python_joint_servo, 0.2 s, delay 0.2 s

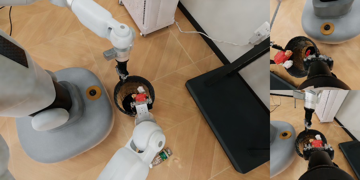R joints -53 26 0 106 20 -21 -49, 420 -185 386, 26 61 -74, 96 -26 13, 57. L joints 7 -65 52 -87 17 -20 74, 376 -35 309, -21 -27 -94, -20 95 -23, 12. Camera 309 -348 1049, 15 30 -94, 90 -44 0
right.servo_j([-0.924, 0.452, -0.003, 1.853, 0.345, -0.368, -0.863])
right.gripper.move(0.057)
left.servo_j([0.114, -1.128, 0.911, -1.521, 0.294, -0.355, 1.293])
left.gripper.move(0.012)

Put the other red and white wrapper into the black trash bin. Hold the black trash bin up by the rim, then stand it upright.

right.servo_j([-0.832, 0.581, -0.138, 1.740, 0.185, -0.240, -0.933])
right.gripper.move(0.015)
left.servo_j([0.063, -1.121, 0.971, -1.526, 0.261, -0.340, 1.249])
left.gripper.move(0.000)
